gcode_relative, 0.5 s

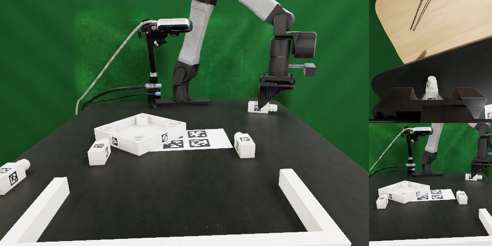R 140 248 29, -1 -1 -100, 93 -37 -1, 27. Camera 982 -15 251, -95 2 -31, 3 100 -3

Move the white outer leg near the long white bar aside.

G91 G1 X10.5 Y3.2 Z44.0 A0.2 B0.0 C5.2 S14.4
